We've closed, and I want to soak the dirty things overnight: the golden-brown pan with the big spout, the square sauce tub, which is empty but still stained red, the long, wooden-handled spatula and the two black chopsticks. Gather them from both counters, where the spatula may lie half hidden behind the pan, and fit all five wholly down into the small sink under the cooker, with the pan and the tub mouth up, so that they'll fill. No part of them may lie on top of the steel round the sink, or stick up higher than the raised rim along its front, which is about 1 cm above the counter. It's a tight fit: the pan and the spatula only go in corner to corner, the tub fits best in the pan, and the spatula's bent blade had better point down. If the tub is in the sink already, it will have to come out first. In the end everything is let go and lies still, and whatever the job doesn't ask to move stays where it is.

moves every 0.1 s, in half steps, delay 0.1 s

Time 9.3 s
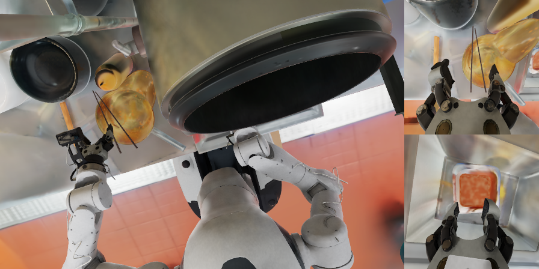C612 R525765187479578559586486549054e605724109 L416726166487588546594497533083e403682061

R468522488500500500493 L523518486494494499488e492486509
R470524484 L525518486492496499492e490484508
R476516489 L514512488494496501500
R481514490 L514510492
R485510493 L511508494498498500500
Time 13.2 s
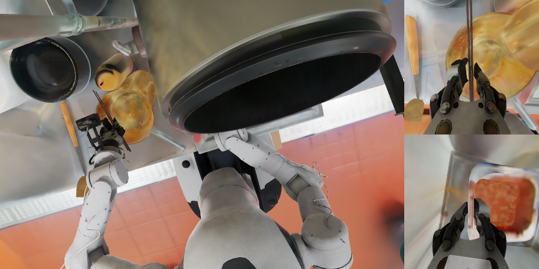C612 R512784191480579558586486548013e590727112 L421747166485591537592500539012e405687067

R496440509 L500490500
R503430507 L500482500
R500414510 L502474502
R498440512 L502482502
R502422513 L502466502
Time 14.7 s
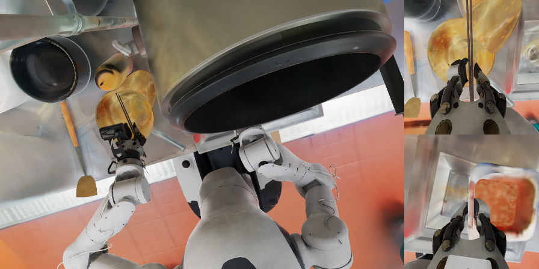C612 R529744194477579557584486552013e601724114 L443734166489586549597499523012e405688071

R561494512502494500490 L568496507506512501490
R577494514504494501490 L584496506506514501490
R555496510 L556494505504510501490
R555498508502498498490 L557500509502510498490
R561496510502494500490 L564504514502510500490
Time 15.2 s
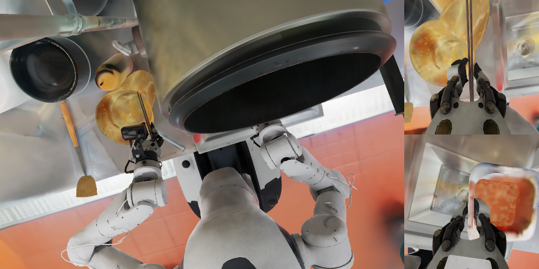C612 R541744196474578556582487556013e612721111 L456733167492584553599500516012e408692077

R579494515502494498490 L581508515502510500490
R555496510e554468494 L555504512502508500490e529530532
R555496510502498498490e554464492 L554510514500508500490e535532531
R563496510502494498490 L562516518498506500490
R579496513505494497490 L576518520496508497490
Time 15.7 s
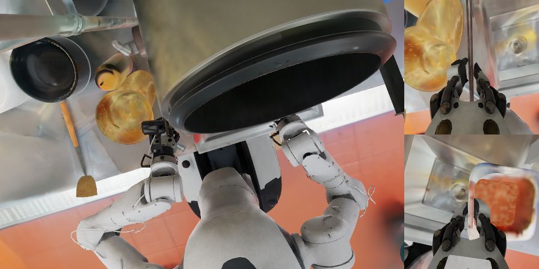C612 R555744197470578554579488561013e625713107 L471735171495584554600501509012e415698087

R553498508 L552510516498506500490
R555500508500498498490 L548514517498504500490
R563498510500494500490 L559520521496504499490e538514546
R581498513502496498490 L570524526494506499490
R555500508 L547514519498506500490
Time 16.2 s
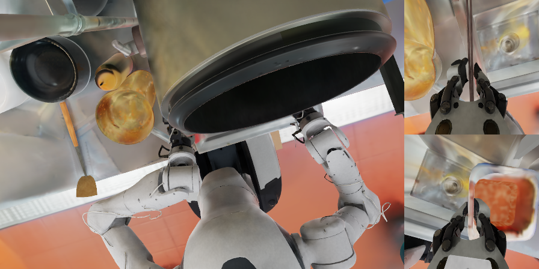C612 R571743199467578553575487565013e632706100 L485740176498586551600500505012e423702098

R553500508500498498490 L545516519496504499490
R561498510502494500490 L557524523494504501490
R579498513502496498490 L570526528494506501490
R555500508 L547516519496504499490
R555500510500498500490 L545518519496504499490
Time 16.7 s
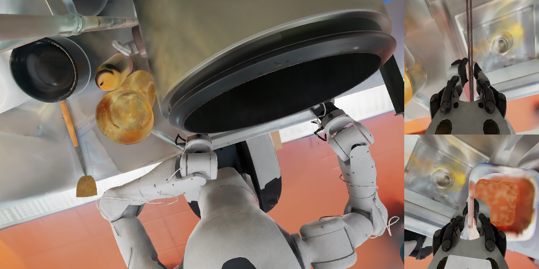C612 R585743201466578552572486568013e636701095 L498745181500588547600500501012e434704108

R561498510500494500490 L555526523494504501490
R579498513502496498490 L567530525494506501490e574520520
R553498510 L547520519496504499490e556520506
R526500505 L538532513496502497490
L539546520496502499490
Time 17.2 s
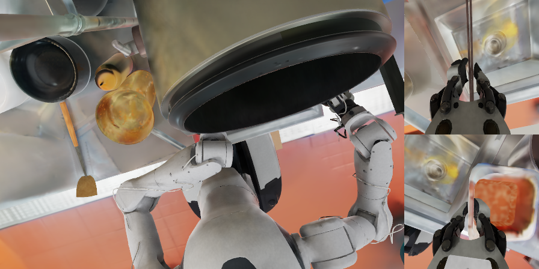C612 R599743202464578551570486570013e638698093 L509752186501590544600500498012e447708112

L548558517492504499490
L532538512
L517544507
L512558510e539522477
L513574505e548524474
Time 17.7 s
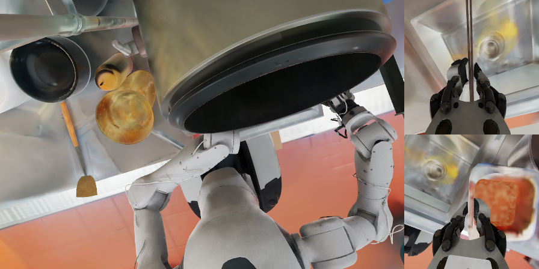C612 R599743202464578551570486570013e638698093 L516763191502591542600500495012e456710112

L510550500
L504550501
L503560507
L502576502
L502550498
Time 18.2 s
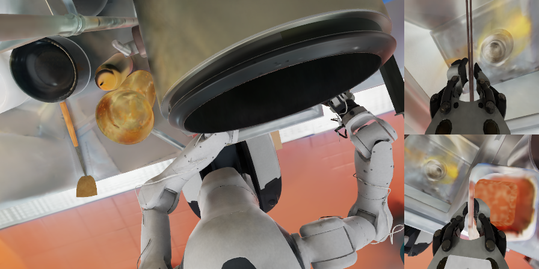C612 R599743202464578551570486570013e638698093 L517779192502591542600500495012e463714107

L502542498
L506542503e528504493
L502546498e527504495
L502536498
L502524500
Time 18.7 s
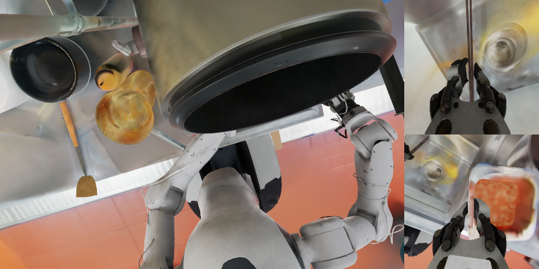C612 R599743202464578551570486570013e638698093 L517791193502591541600500496012e468715105

L504518499
L506514499
L506514499
L506512501
L504512499
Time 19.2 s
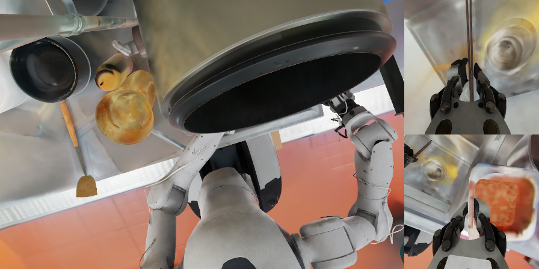C612 R599743202464578552570486570013e638698093 L517796193502591541600500496012e470715106

L504510499
L504510499
L506506501
L504502501
L506498501
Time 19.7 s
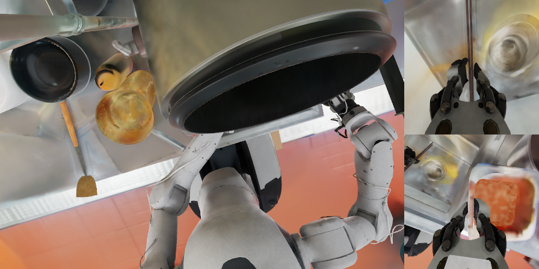C612 R599743202464578552570486570013e638698093 L517798192502591541600500496012e471715106

L504496501
L504496501
L504496501
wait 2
L502500500500500502521
L502500500500500502521
L500500502500502500518
L498500502500500500505
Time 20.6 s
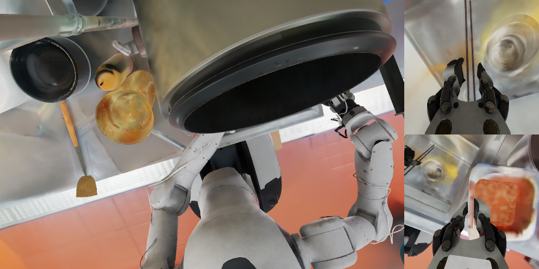C612 R599743202464578552570486570013e638698093 L518798192502591541600499495031e472714106

hold
hold
hold
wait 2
L500466500
L500434500
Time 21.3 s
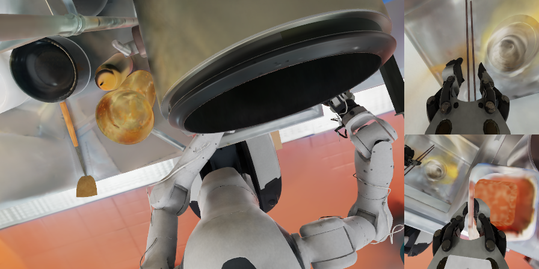C612 R599743202464578552570486570013e638698093 L517796192502592540600500496032e470714106

L502404502504502501500
L500394498506502503500
L500388492511502504500
L499390486515502505500
L488396477517502507500e464504485
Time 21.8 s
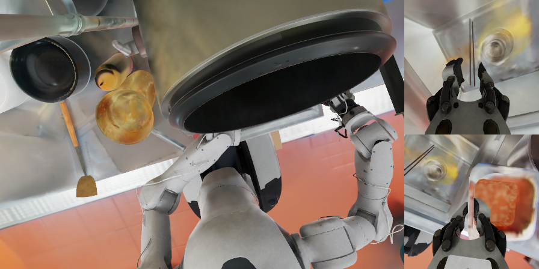C612 R599743202464578552570486570013e638698093 L517771190499589545600502497032e460714105

L477398473517502507500e465506479
L453414467515500505500
L431428467515500507500
L427452468513500507505e449510448
L434464473511502506505e467516437
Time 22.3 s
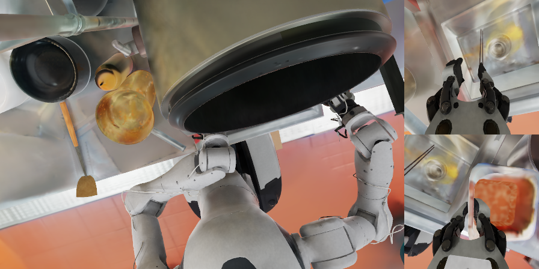C612 R599743202464578552570486570013e638698093 L506751184494583556600509497032e449714101

L437474470507500503500
L434474471507498503500
L434474473507498505500
L436474474507500505500e472502444
L434476473505500507505e477502439
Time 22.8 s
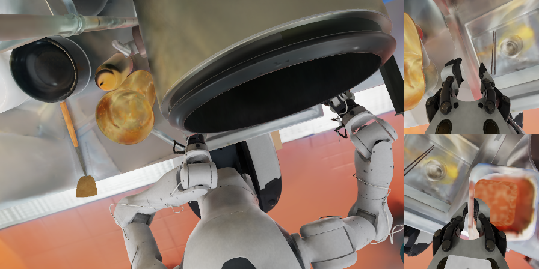C612 R599743202464578552570486570013e638698093 L490743178491578562599514497036e439715088

L433482469503496507505
L430484471503496507500
L431492467500498508505
L431500465496498511500
L439502468494496511500e475486461
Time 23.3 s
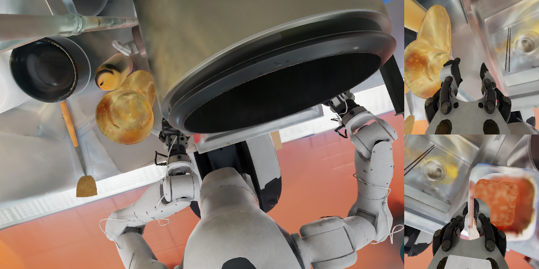C612 R599743202464578552570486570013e638698093 L473739171485576563598520500042e430713077

L461502478497498506500e491494470
L469506482497496506500
L469508480495496507500
L469506482495498507500
L474506485497498506500
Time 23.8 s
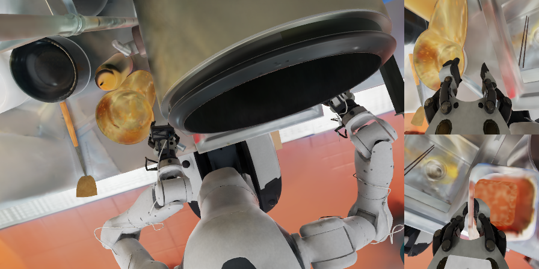C612 R599743202464578552570486570013e638698093 L463741166478577560596527502044e426710071

L480506488
L484504489497498504500
L485504491
L489504492
L489502492498500502500
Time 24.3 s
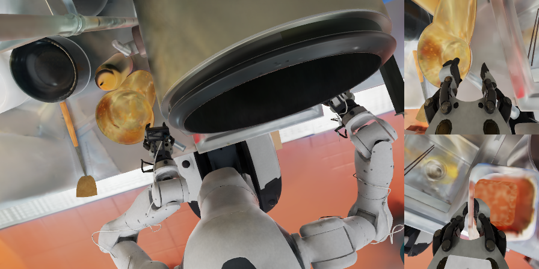C612 R599743202464578552570486570013e638698093 L459742164475577558596529502044e425709068

L487502492495500503500
L491502494e517510483
L495502495e517510485
L501502494
hold
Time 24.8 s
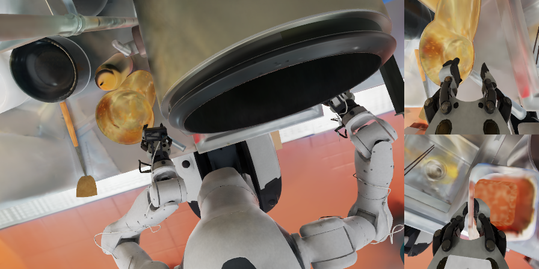C612 R599743202464578552570486570013e638698093 L457742162474578557595531502044e427710066

hold
hold
Le493496505
Le491494504
Le491494506
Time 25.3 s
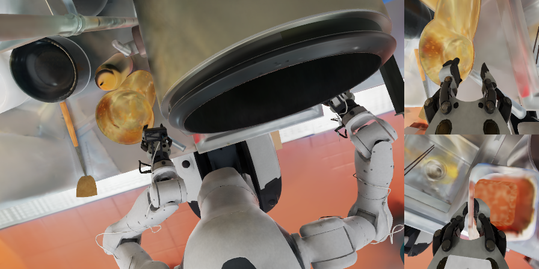C612 R599743202464578552570486570013e638698093 L457742162474578557595530502044e427711065

Le491494506
L489520514500502500500
L478538528500506500500
L474552532
L476550530
L485540526
L488530522
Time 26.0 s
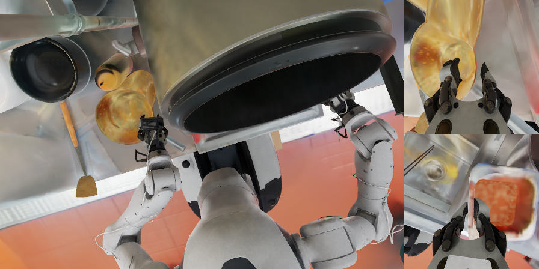C612 R599743202464578552570486570013e638698093 L453751169475578557595530499044e427711065

L493516513500500500460
L497506506500500500460
L500500502500500500468
L500500502500500500487
hold
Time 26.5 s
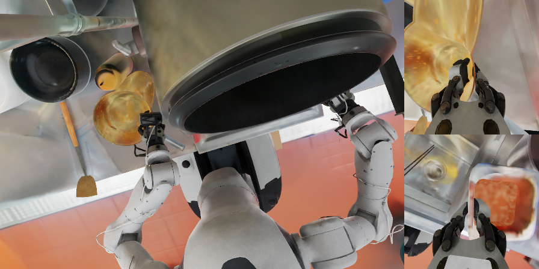C612 R599743202464578552570486570013e638698093 L452755170475579557595530499005e428711066

hold
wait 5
L501486494
L502474488
L503454484
L501446482
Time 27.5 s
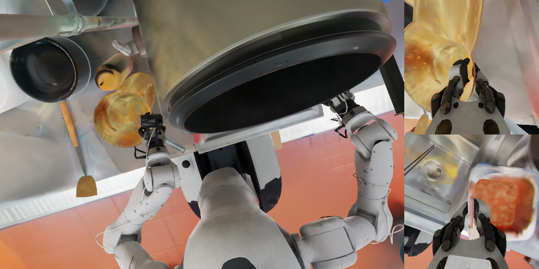C612 R599743202464578552570486570013e638698093 L453751169476579557595530499005e428711067

L530464491502510500496
L557486499502520502496
L576500498498526502496
L579498501498526500496
L577498502498526500496
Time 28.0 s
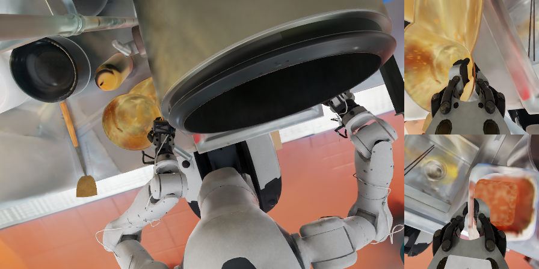C612 R599743202464578552570486570013e638698093 L464746167483579559594531485005e428711068

L575498500498526502496
L545500498500514502496
L547500501500514500496
L561502501498522500496
L575500500498526500496
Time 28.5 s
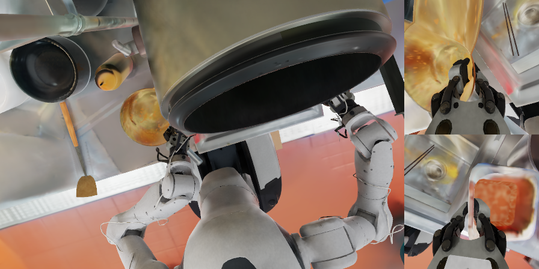C612 R599743202464578552570486570013e638698093 L480746168494580560589531468005e432714073

L573500502498528500496
L575500504498530500496
L556500505500524500496
L558500507500528500496
L568502509498534502496
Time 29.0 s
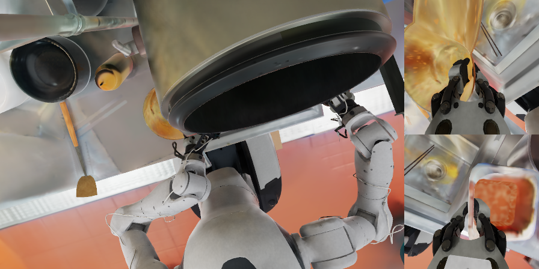C612 R599743202464578552570486570013e638698093 L497746168508580559579531447005e435715080

L548498507500522500496
L541498510500522498496
L549502511500532500496
L558498517500538498496
L554498518500536498496
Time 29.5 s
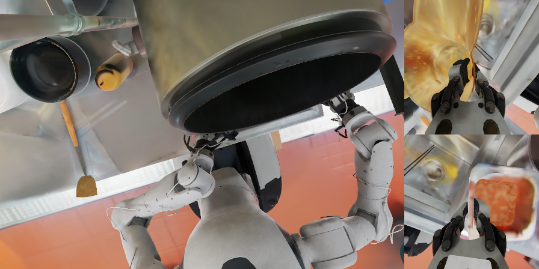C612 R599743202464578552570486570013e638698093 L510746170524581554561530427005e437714087

L545498521500536498496
L543498520500538498496
L539498522502536498496
L538498524502536498496
L538502524500536498496
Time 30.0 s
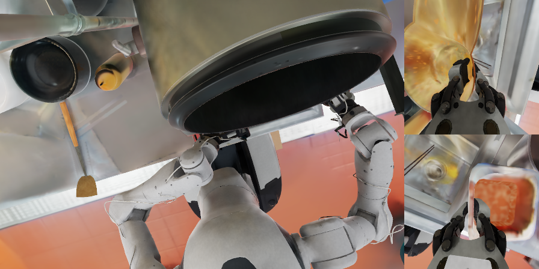C612 R599743202464578552570486570013e638698093 L523746175544580541530530409005e438711099

L538506525500536498496
L542516526500536498496
L546524527502536498496
L542540526502528498496
L538554524500518500496e522480543
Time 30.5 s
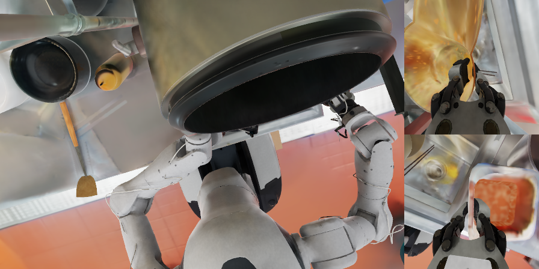C612 R599743202464578552570486570013e638698093 L533750181556578527503531405005e441707109

L532558516498512502496e521480541
L518534512500506502496
L513530508
L515532509
L515534505e510492514
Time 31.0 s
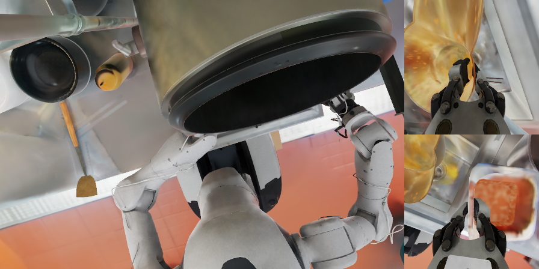C612 R599743202464578552570486570013e638698093 L539761184558578523495531405005e445704116

L512526502e505490515
L507520503
L507516503
L507512503
L507512503
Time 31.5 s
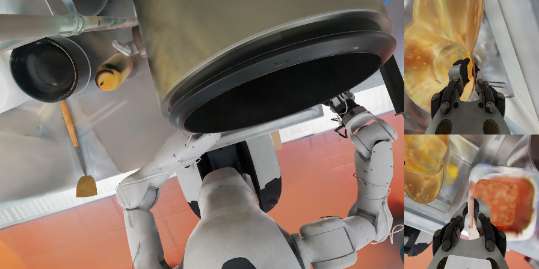C612 R599743202464578552570486570013e638698093 L541767185558579522495530405005e448703118

L507512503
L508512501e502494509
L506510501e502492509
L504504501
hold
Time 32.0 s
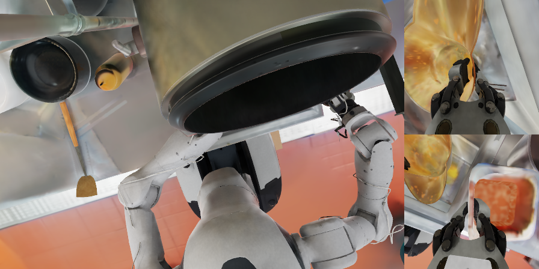C612 R599743202464578552570486570013e638698093 L542770185558579522495530405005e449703119

L504498503
hold
hold
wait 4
L501524492493502503496
L505550485487504506496
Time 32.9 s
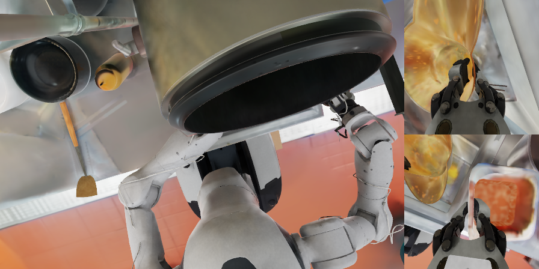C612 R599743202464578552570486570013e638698093 L543770186558579522496530405005e450703120

L503566486489504506496
L501566494493502503496
L497552495
L497536495
L500522498
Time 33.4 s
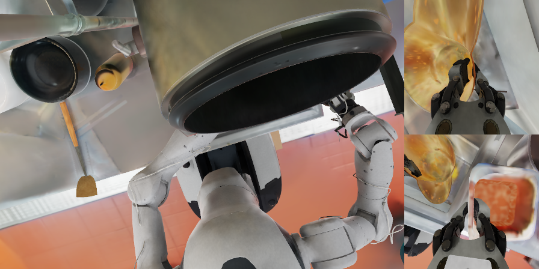C612 R599743202464578552570486570013e638698093 L543783184556581516493523403005e456703121

L500518498
L498512498500500502532
L498506498500500502532
L498504498500500500525
L494506497500500502508
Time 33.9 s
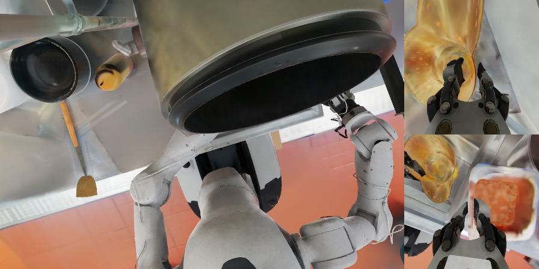C612 R599743202464578552570486570013e638698093 L544785184557581516493524403035e458703121

L493508497
L494506497
L496504497
L496504497
L498502498
L498502500
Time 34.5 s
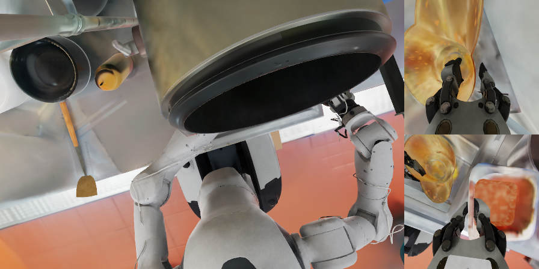C612 R599743202464578552570486570013e638698093 L544786184556581516493523403036e457703121

L483476495
L467452490
L470450496
L476444498500494498500e450486497
L474434495498492498500e448486494
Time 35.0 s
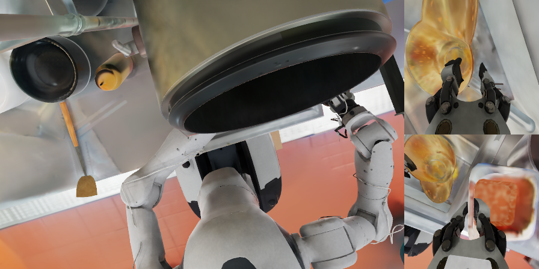C612 R599743202464578552570486570013e638698093 L538779182555582515494523403036e450703119

L470428496500492500500
L482450499500494500500
L480450498498488500500
L469444494496482499500
L463434493498482500500
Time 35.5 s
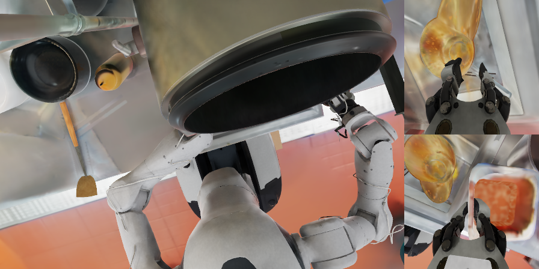C612 R599743202464578552570486570013e638698093 L531765180553583518502520402036e440701116

L477458494498490500500
L465478491498488500500
L444488485496484499500
L428488480496482501500
L454490487498488502500
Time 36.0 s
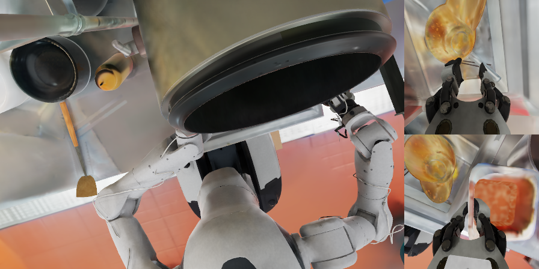C612 R599743202464578552570486570013e638698093 L520758177550584523514518403036e430700110

L456494486498488500500
L444496481496486499500
L426500480496482501500
L452498487498488500500
L452500485496490501500
